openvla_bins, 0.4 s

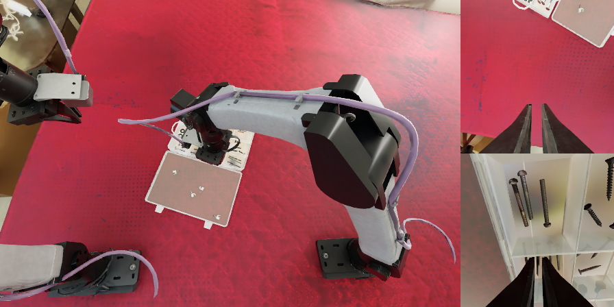R -43 9 589, -2 40 92, 36 -85 38, 7. L -336 -79 421, 18 30 94, 18 93 -33, 10. Camera 562, 2 -40 -92

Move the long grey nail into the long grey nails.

128 128 128 128 128 128 15 128 128 128 128 128 128 26
